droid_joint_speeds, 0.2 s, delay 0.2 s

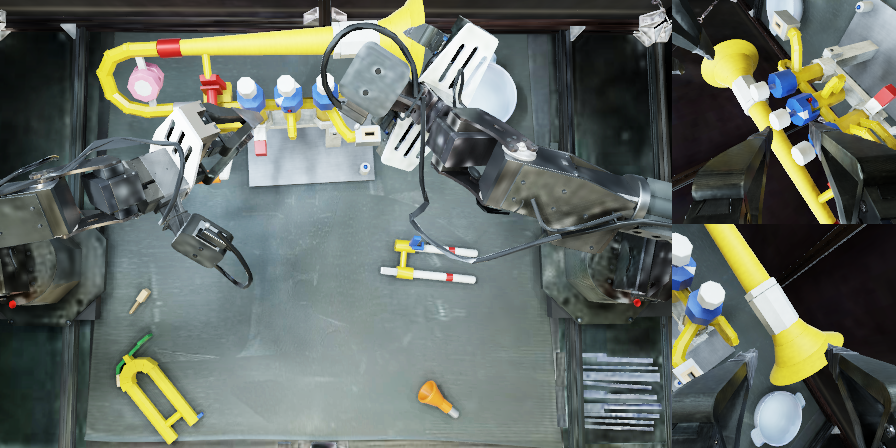R joints -14 -6 3 -43 63 19, 224 -83 333, 70 33 -63, 70 -48 53, 52. L joints 12 -21 26 31 35 51, 155 85 310, 44 -69 -57, -31 47 -82, 29. Camera 1 -5 857, 8 -2 -100, 0 -100 2

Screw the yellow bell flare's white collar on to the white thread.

[-0.05, -0.04, 0.29, -0.24, -0.39, -0.38, 0.15, 0.00, 0.00, 0.00, 0.00, 0.00, 0.00, 0.54]
